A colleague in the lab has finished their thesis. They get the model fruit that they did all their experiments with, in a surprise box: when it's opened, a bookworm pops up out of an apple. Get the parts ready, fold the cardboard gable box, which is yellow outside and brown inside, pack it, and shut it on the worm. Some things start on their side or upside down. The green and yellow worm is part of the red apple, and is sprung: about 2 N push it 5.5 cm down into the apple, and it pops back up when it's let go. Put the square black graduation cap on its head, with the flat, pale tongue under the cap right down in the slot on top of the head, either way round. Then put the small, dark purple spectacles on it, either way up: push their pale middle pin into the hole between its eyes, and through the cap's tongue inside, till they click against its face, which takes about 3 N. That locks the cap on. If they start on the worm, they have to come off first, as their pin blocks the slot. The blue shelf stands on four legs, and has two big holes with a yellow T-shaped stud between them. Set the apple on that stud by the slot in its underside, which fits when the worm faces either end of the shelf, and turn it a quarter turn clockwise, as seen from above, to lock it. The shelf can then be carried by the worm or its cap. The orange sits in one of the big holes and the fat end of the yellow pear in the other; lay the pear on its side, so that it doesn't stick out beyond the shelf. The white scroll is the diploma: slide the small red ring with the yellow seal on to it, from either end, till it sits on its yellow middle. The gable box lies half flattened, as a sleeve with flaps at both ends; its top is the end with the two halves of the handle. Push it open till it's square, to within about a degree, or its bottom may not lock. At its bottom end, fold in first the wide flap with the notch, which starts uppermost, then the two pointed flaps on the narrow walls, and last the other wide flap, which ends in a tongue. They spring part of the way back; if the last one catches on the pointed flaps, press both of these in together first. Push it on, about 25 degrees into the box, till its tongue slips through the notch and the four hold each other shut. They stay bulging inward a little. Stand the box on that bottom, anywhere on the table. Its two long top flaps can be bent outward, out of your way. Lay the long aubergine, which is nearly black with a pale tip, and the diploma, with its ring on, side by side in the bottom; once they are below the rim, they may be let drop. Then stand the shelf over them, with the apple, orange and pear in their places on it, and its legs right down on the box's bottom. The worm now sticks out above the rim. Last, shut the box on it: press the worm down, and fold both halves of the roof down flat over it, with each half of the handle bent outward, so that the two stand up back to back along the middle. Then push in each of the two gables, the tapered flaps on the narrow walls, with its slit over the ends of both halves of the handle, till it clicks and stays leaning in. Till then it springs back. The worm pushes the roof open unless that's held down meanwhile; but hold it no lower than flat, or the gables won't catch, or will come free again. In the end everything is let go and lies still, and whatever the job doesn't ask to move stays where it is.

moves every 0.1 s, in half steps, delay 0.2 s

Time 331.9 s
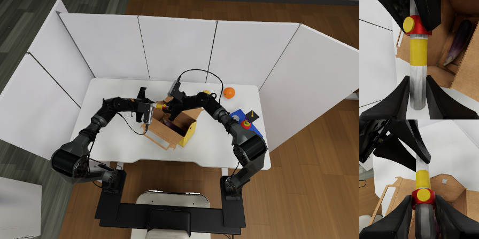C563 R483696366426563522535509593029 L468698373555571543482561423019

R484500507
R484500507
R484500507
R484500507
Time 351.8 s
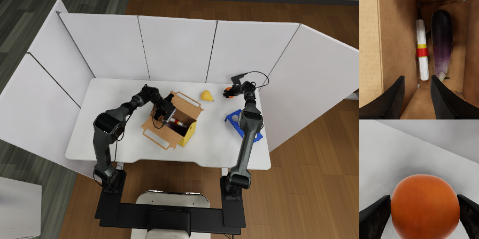C563 R586759434482586548593499537098 L488733380535594505443526422032

hold
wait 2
R507468482
R512434465
R516406453
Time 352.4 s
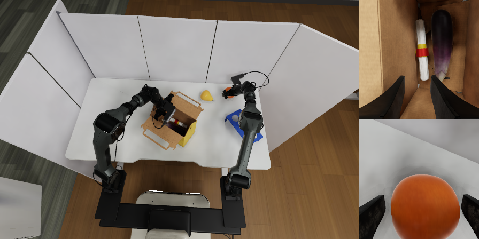C563 R586759433482586547593499537099 L488733380535594505443526422032

R522386451
R518420463
R509460476
R501490484
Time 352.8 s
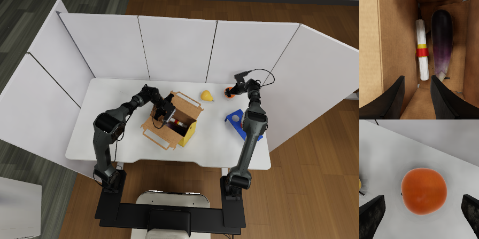C563 R589744428483585549593498536099 L488733380535594505443526422032

R499502486496496500500
R499498488
R500496490
R500496492
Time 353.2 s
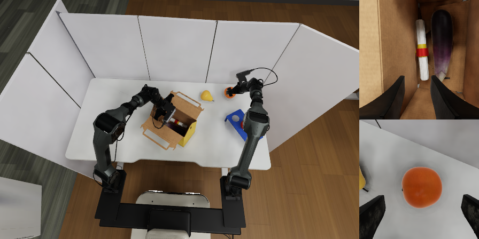C563 R589743427483586549593498536099 L488733380535594505443526422032

R502494496
R502496498
hold
hold
